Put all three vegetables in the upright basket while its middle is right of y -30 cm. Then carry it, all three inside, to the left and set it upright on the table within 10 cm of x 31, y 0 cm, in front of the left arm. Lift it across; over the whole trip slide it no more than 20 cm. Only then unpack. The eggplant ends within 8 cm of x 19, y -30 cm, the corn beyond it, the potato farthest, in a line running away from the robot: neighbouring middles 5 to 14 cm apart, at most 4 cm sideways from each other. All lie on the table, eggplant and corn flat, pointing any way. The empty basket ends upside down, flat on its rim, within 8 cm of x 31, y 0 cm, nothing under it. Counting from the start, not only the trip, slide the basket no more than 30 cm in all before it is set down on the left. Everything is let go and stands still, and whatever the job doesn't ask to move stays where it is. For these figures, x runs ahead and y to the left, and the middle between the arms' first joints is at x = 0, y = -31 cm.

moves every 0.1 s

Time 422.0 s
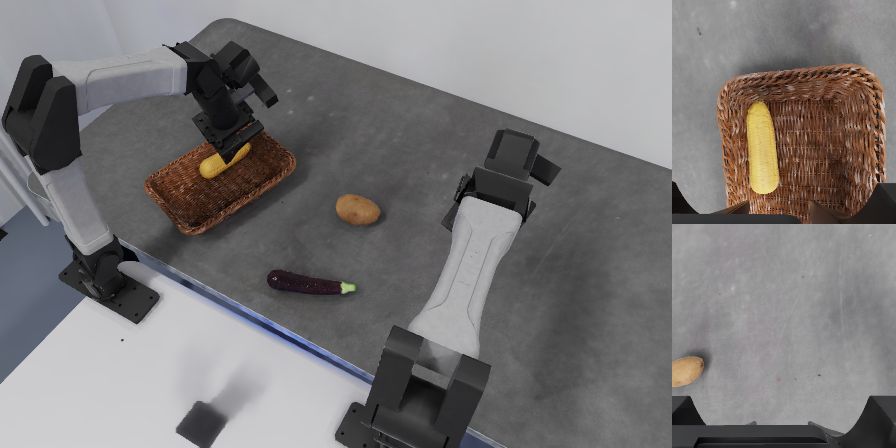C554 R555683366524583551579514440047 L441704437507594534561523424056

L495490518506492500500
L496490516506493500500
L496489513506494499500
L498488512505495499500
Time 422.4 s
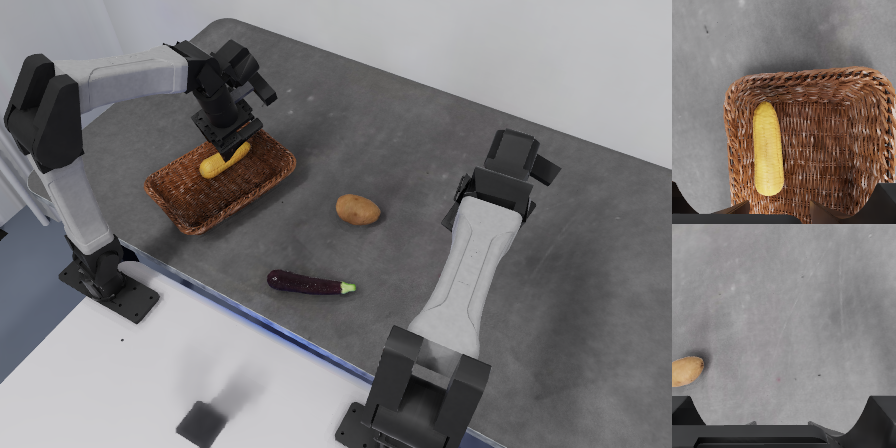C554 R555683366524583551579514440047 L441704439505594535563524426056

L498489511505495499500
L498489511505495499500
L498489510505496499500
L498490509504496499500
L499493506503498499500
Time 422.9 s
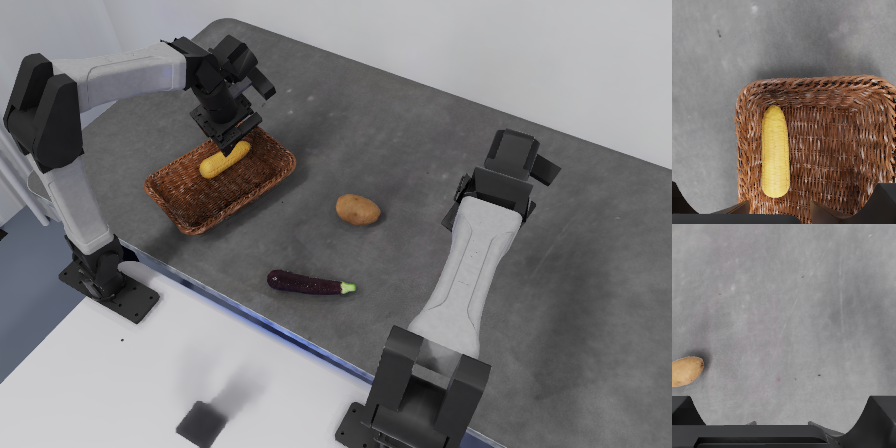C554 R555683366524583551579514440047 L440703441505593538565526429056

L499495503
L500498500
L500498500
L500498500
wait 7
L502507507501499500500
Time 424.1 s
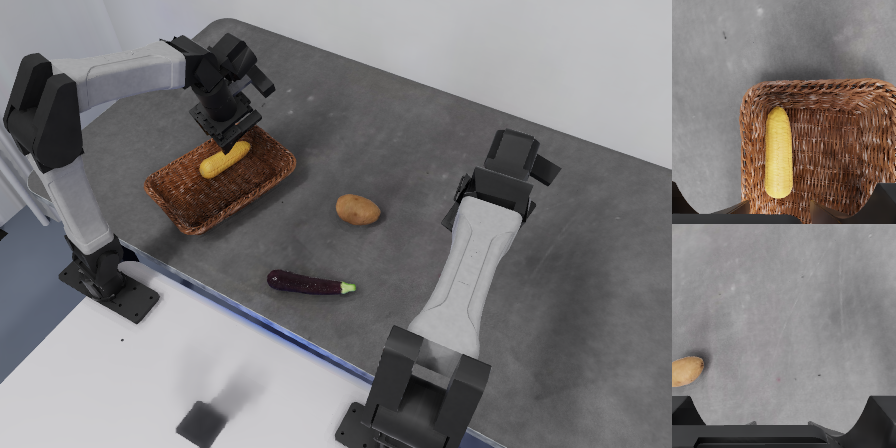C554 R555683366524583551579514440047 L440702442505592539566526429056

L503515514
L503523518500498500500
L503531517
L502537511498500503500
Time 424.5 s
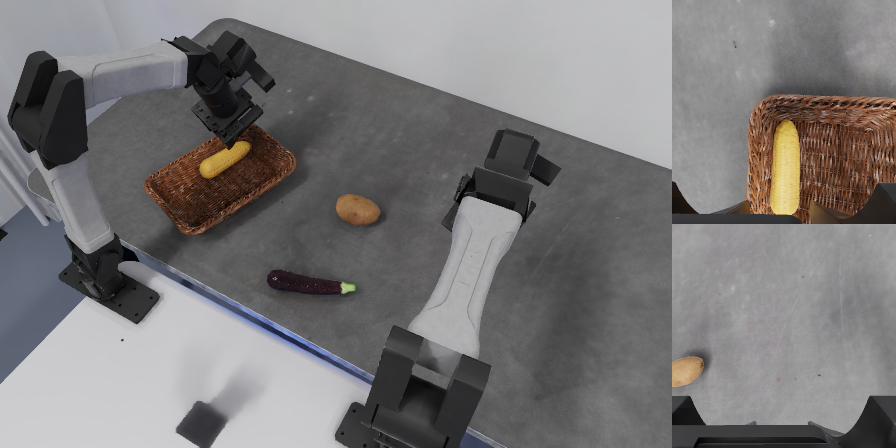C554 R555683366524583551579514440047 L441704446506591542569526432056

L502538504497501503500
L500539499497502503500
L498541497496502504500
L497541496496502504500
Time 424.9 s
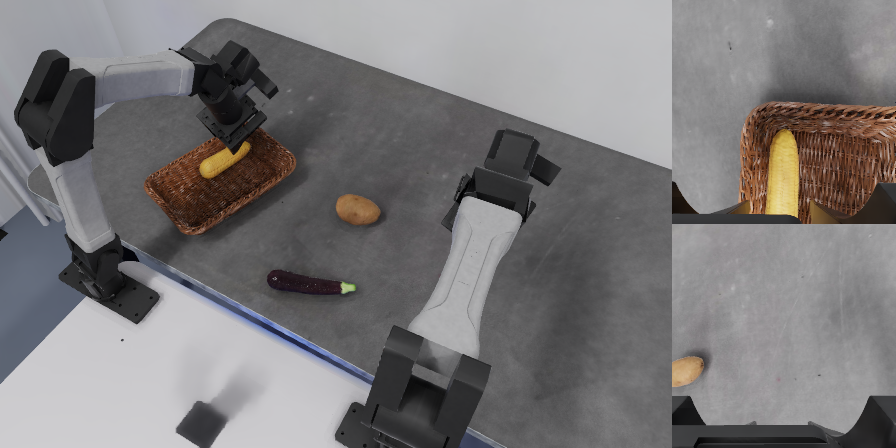C554 R555683366524583551579514440047 L442711449507590543569527433056

L497539496495502504500
L497535495496502504500
L497529495496501504500
L496528494496502504500
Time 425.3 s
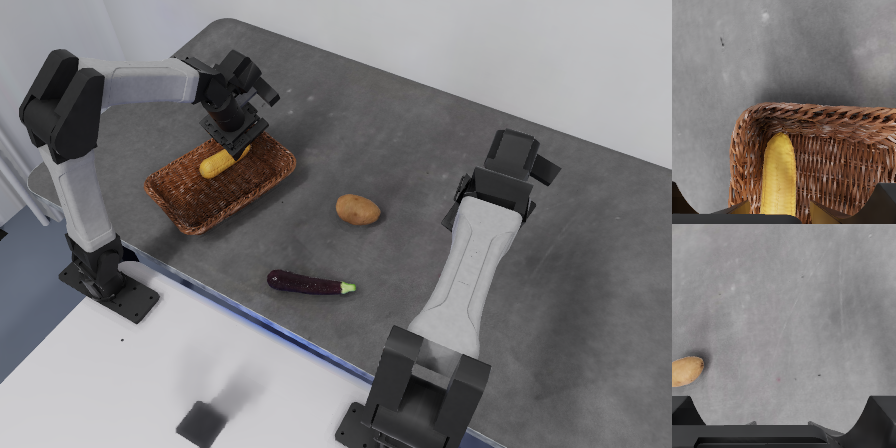C554 R555683366524583551579514440047 L443715449507590543569527433056

L495528494495502505500
L494530492495502505500
L494532491494502505500
L493531491494501505500
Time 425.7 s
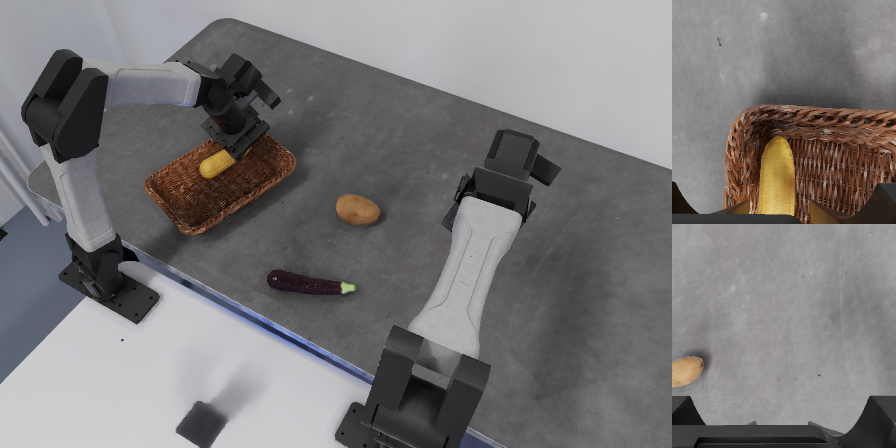C554 R555683366524583551579514440047 L443718450508590544569527433056

L494528492494502505500
L494525492495502505500
L493523491495502505500
L492522490494501505500
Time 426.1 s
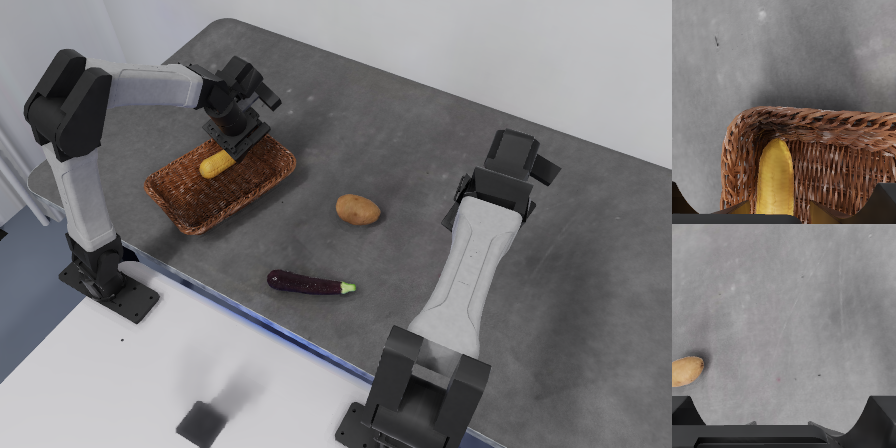C554 R555683366524583551579514440047 L443719450508590544570527433056

L492522490494501505500
L492522490494502505500
L493519491495502505500
L495512493496501503500
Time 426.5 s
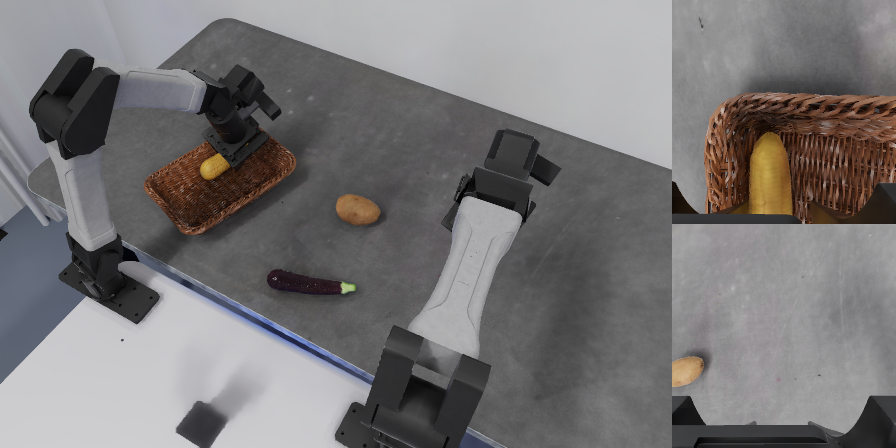C554 R555683366524583551579514440047 L441724448504592540568527432056

L499503498
hold
hold
L501499499500500500460
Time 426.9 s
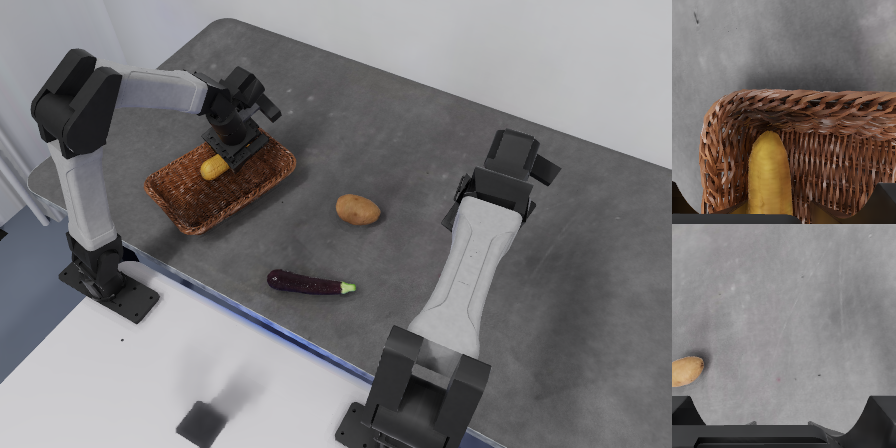C554 R555683366524583551579514440047 L441724448504592539568527431056

L501499499500500500460
L501499499500500500460
L501499499500500500465
L501499499500500500465
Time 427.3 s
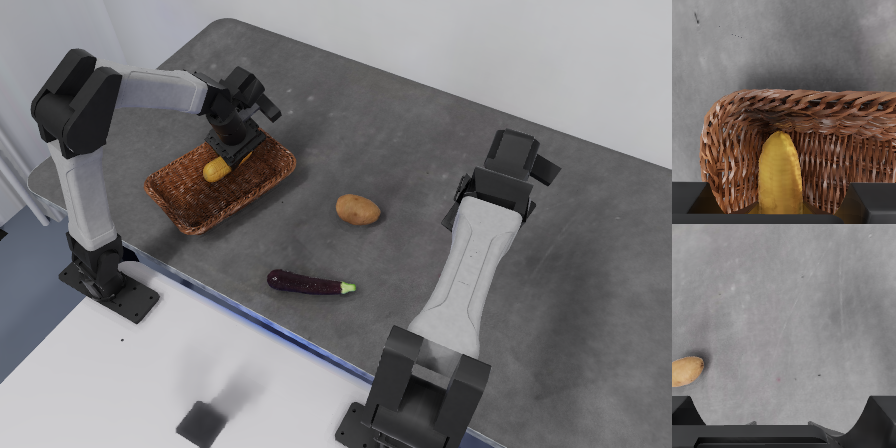C554 R555683366524583551579514440047 L441724448504592540568527431035

L501499499500500500465
L500487495
L500474492
L502455483499502500490
L507437476500504499490
L522431468500510496490
